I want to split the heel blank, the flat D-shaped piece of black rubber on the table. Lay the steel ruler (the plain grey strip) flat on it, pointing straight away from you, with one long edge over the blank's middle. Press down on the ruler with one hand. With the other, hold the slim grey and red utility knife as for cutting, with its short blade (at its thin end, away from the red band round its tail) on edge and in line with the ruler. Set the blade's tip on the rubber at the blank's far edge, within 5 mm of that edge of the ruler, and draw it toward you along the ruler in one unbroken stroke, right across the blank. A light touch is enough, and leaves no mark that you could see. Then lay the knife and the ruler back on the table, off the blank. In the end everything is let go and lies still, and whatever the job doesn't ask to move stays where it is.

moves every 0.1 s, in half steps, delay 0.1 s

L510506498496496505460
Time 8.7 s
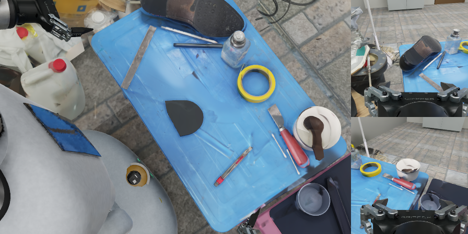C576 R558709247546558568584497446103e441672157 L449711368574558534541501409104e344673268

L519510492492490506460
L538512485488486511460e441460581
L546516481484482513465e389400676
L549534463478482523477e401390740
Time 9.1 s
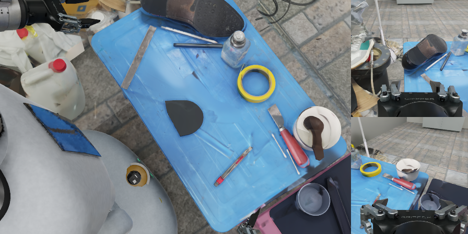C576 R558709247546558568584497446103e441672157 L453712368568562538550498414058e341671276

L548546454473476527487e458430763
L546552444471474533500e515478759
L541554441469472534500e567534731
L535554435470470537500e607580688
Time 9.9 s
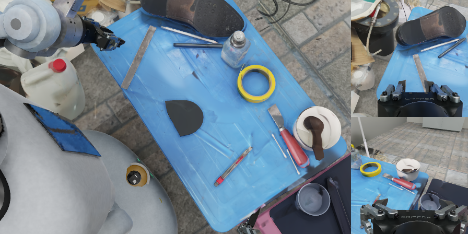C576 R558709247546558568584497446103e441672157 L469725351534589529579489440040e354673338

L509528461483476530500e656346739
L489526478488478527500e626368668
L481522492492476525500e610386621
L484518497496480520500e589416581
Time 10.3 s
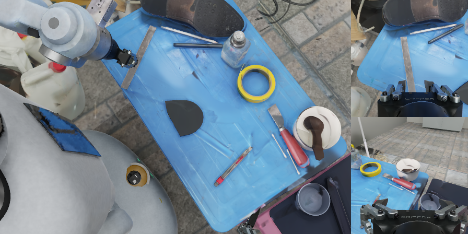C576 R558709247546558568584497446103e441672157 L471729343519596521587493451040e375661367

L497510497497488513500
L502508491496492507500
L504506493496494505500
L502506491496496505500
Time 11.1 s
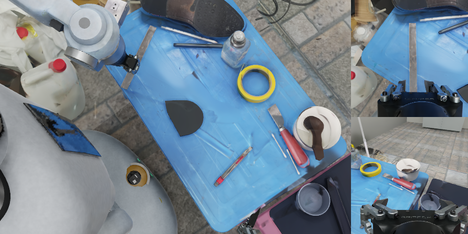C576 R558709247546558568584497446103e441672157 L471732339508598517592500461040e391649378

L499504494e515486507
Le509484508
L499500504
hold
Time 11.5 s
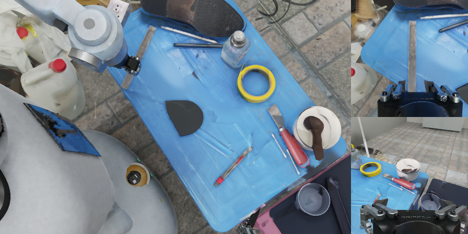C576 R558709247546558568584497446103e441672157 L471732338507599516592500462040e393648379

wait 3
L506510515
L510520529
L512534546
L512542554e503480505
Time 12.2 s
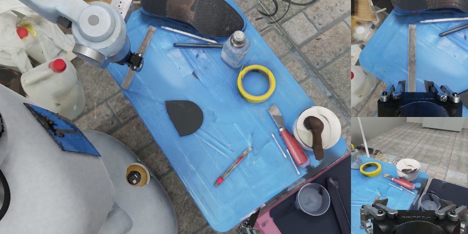C576 R558709247546558568584497446103e441672157 L473736343507598516592499461040e393647379

L507532539e511476509
L508526538
L512530536
L508532528
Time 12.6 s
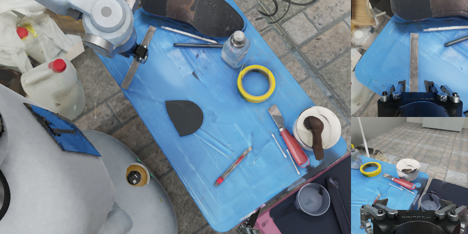C576 R558709247546558568584497446103e441672157 L475741350507598516592500462040e393644380

L503528513
L500520500e515494504
L498514499e516490506
L500508500
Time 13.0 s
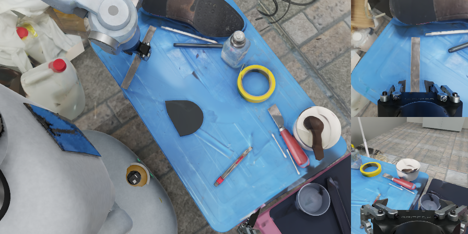C576 R558709247546558568584497446103e441672157 L476746353507598516592500462040e394644380

L498506499
L498506499502500501460
L498506499502500501460
L499508494499502502471
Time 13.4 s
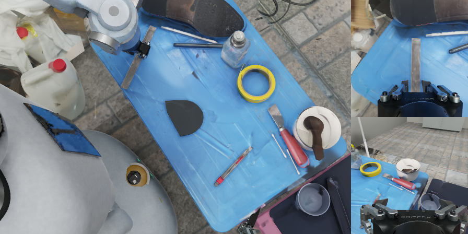C576 R558709247546558568584497446103e441672157 L476746354506598517593501462019e395643380

L499506494499502502481
L498506496499502502481
L497506495499500502481
L497492495
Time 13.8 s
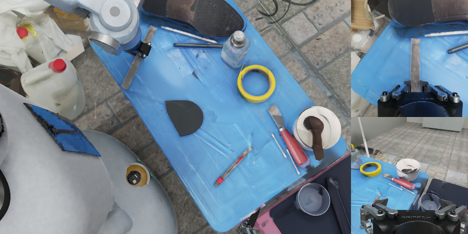C576 R558709247546558568584497446103e441672157 L477746354507598517592501461019e395643380

L497476495
L508462484500506500490
L525454476501512498490
L538464456500518497490
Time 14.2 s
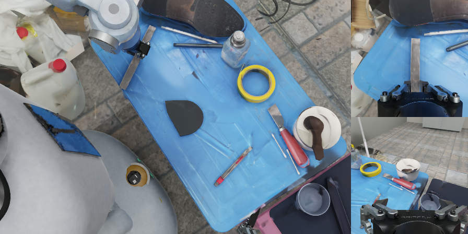C576 R558709247546558568584497446103e441672157 L477741351506599516591502459020e397642381

L547474446500520497490
L537484455501516498490e559492507
L538490456501518498490e563490505
L541496451502520501490
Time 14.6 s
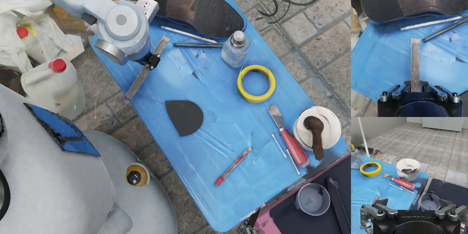C576 R558709247546558568584497446103e441672157 L484738342508598515586500449020e406642382

L545498442500522500490
L546498444500520500490
L544498446500522500490
L544498446501522498490e579488489
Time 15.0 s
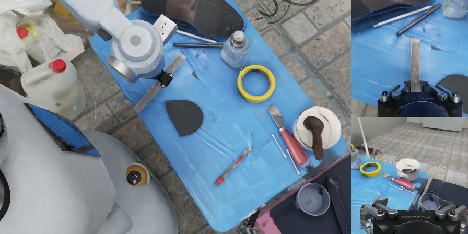C576 R558709247546558568584497446103e441672157 L494738329511599513576500435020e421643380

L539500452503518500490e576482490
L533498463503516500490
L527498470502512501490
L522498477500510500490
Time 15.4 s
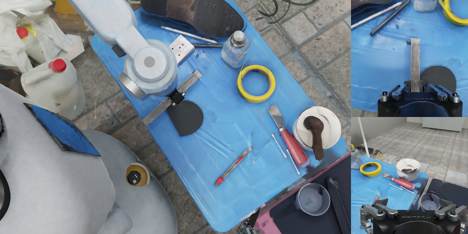C576 R558709247546558568584497446103e441672157 L500738320512599512569501427020e433642378

L518498481501508498490e536478494
L517498486501506498490e534474494
L513496490
L510498490502504501490
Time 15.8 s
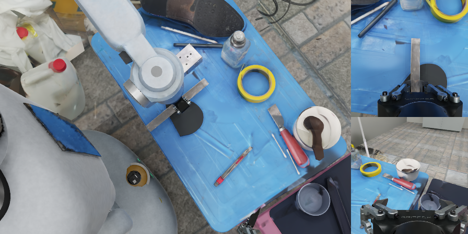C576 R558709247546558568584497446103e441672157 L503738317513598512566500424020e439640377

L508498491
L509498492500504500490
L509496492501504498490e518480497
L510496490501504498490e521478497
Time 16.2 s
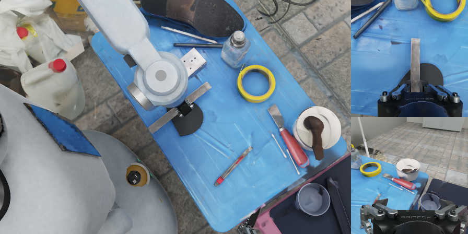C576 R558709247546558568584497446103e441672157 L505738315513599511564500423020e442639376

L507496498
hold
hold
hold
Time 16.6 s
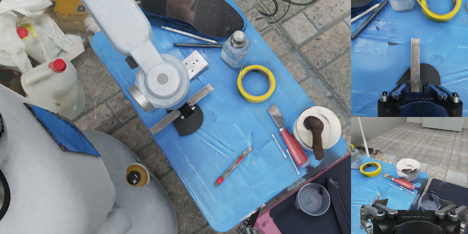C576 R558709247546558568584497446103e441672157 L506738314513598512563501422020e444638375

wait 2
L500510500
L502518501
L500516500
L500514500
L500514500
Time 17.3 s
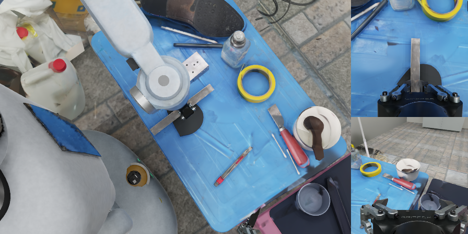C576 R558709247546558568584497446103e441672157 L506740315513598512563501422020e444638375

L498516499
L500514500
L500512500
L500510500
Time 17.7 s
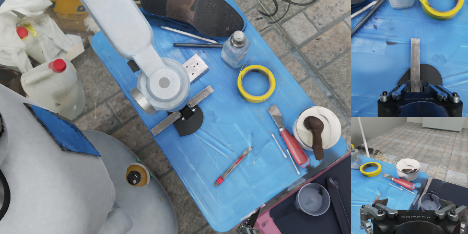C576 R558709247546558568584497446103e441672157 L506743315513598512563501422020e444640375

L498512499
L498508499
L498504499
hold
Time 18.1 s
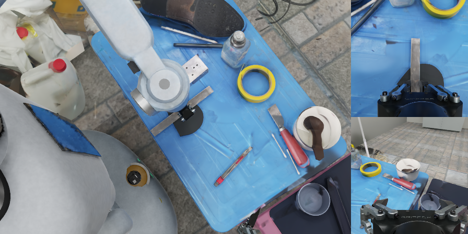C576 R558709247546558568584497446103e441672157 L506744315513598512562501422020e444640375

hold
R491510511497502503485 L500502500498500499515
R481520520492504506485 L500500500498500499515
R467528537490506510473e518490481 L499500502500500500513
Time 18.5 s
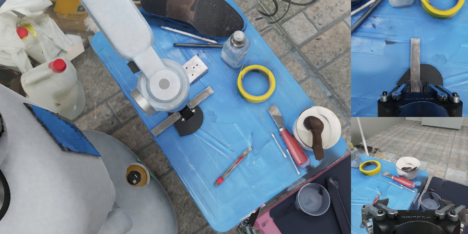C576 R556712249545561565583498444093e443671155 L506744315514598511563500422029e444640375

R461534548487508513481e564450431
R464526538491502511488
R458532535488500511481 L500488500
R460540537487506513484 L500478500498502499500
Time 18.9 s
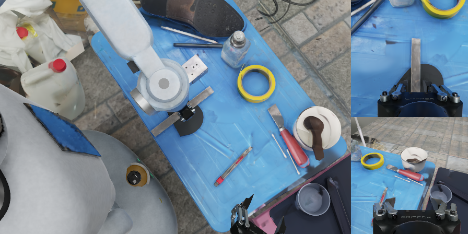C576 R552716255545567559580499440073e454665147 L506744315513598511562500422033e444640375

R451540540485504511488e657452450 L503474503
R453538542485504511481e655484485 L502474504500508497500e494474508
R453538547487504513484 L500472503501514496500e491470508
R462530544488502511488 L499476504501514496500
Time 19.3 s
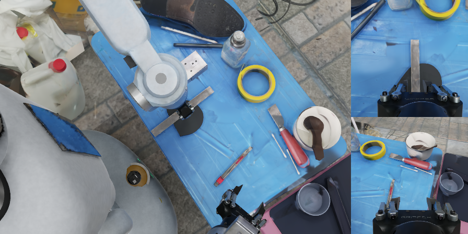C576 R544725262542577548576500435051e483659140 L505739315515598510559499419033e442637376

R463532545488504511487e611546547 L496484505499520494500
R465536546485506511490e603564567 L496490507499528492500
R472524537491504508493 L494494508499520494500
R482516532496502505500 L492496506500520497500
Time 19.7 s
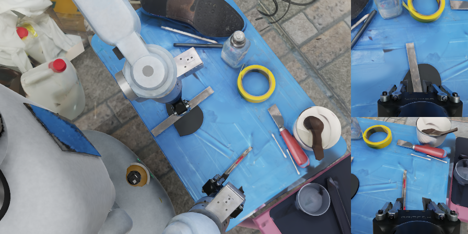C576 R536732271537585539573500432036e504670150 L505737316521598507545497411033e437632379

R477522525494504508500e533540545 L495496506501530493500
R486516517496502505500e544514531 L493496512499536492500
R500502510 L487498510498536493500
L490498512499534492500e445492514
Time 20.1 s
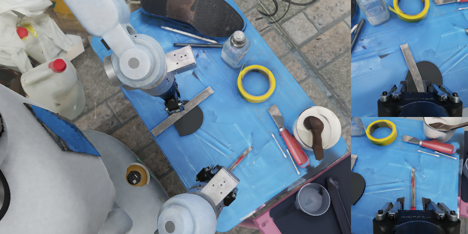C576 R533735274535587536572500431036e510675156 L504736317527596500521494402033e429629381

Re540478505 L490498510499534492500e447492511
Re553472505 L489498507498534493500
L490498510499534492500
L490498512499534492500
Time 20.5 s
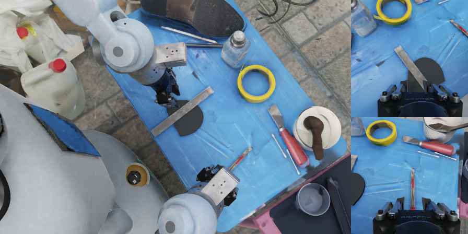C576 R533735274535586536572500431036e515672156 L503735318532594493498493400033e421627383

Re546472507 L487498510498534493500e473458504
Re558464509 L491498514499534492500e486448501
R504500498 L493498521502534491500
L490500518501532493500
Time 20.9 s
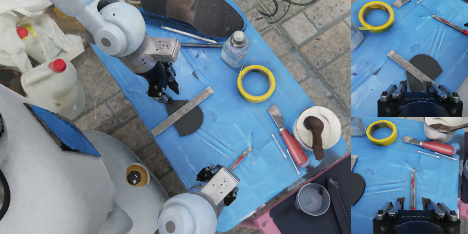C576 R533735274535586536572500431036e520668157 L501735319535592482471493404033e415620384

Re539474509 L492498516501532493500
Re545470511 L492498516501534493500e500454497
R504498498 L494498516499534492500e507452495
L493498521502534491500
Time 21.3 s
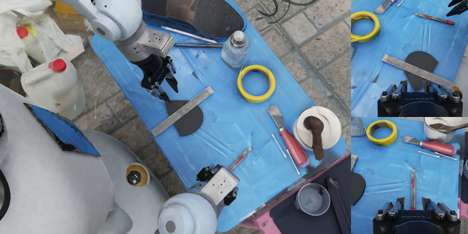C576 R533735274535586536572500431036e525665158 L499734321535589471444495417033e413614384

L492500519501532493500
Re529480508 L493498515499532492500
Re531480510 L496498517501530493500
L496500515501522496500
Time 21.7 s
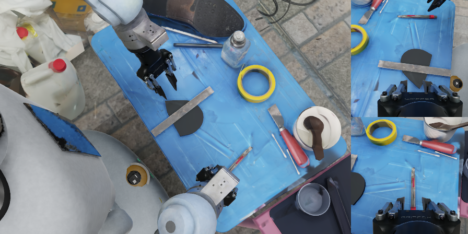C576 R533735274535587536572500431036e526664159 L497734323533587464428498431033e413609383

L498500512501516496500
L499500507500508497500
L501500506
hold
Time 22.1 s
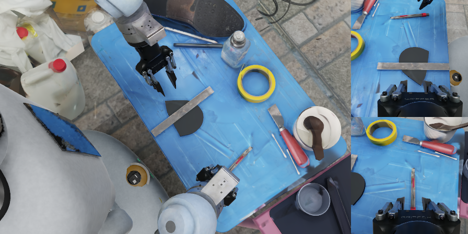C576 R533735274535587536572500431036e528663159 L497734324531587461422500438033e413608383

hold
hold
hold
hold
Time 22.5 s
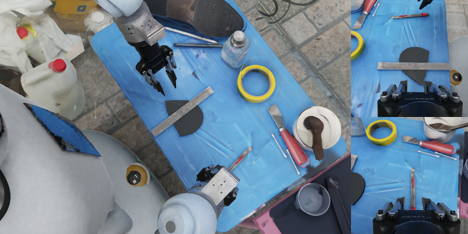C576 R533735274535587536572500431036e528663159 L497734324531587461421500438033e413608383

R503514503
R508528506
R511542509
R511546509
R508540506
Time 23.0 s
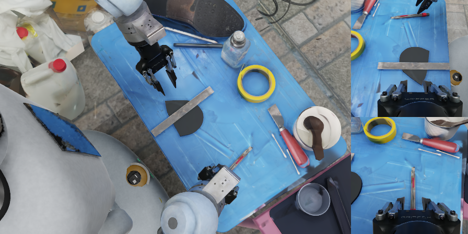C576 R534740275535586536572500431036e528664160 L497734324531587461421500438033e413608383

R505532504e505508512
R503520503e510502510
R503512500
R503506500
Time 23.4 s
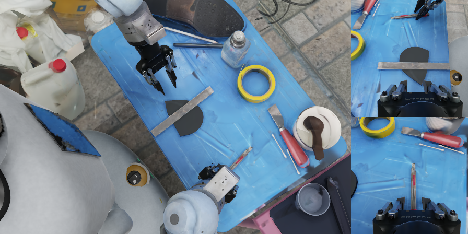C576 R535746276534587536572500431036e528666161 L497734324531587461421500438033e413608383

hold
R502502501498500499465
R500502500498500499465
R500502500500500500475
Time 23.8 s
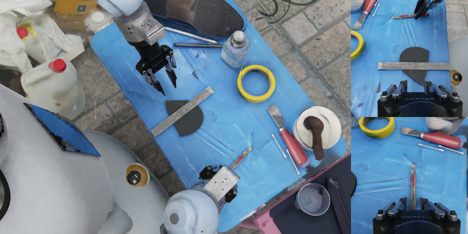C576 R535746276535587536572500431018e528666161 L497734324531587461421500438033e413608383

R500500500500500500490
R501502498500500500490
R501500498500500500490
R500486500 L511506486
R500470500 L523512472
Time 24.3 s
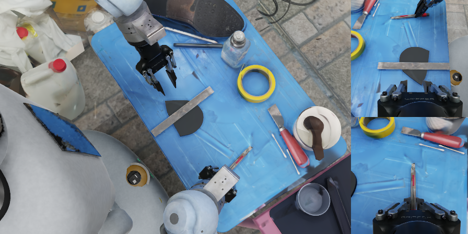C576 R535746276535587536572500431011e528666161 L497734324531587461422500438033e414608383

R498450506503502503490 L530520460
R498440509503502505490 L531526459
R493444515507506511490e522476502 L525528466
R491452521510508516490e520474501 L519526474e526536500
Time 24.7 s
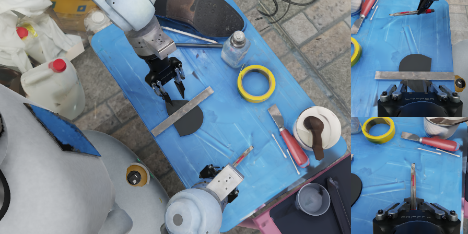C576 R534737276531588536570505428011e530663161 L503739317531587461421500438033e422612383

R487468523513510521490 L510516488e509526502
R487476525517514527490 L505506494
R484484523516516528490
R487488523516516528490
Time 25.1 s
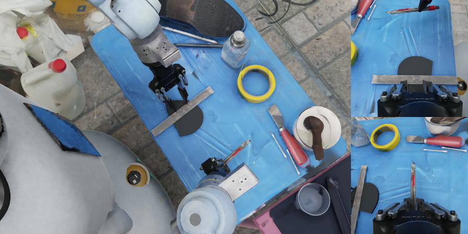C576 R530732281518589543560525424011e532658160 L504741316531587461422500438033e424616382

R481490523514516530490 L503498497
R485490521513516529490 L501498496
R484488523516514528490
R485490521516516528490
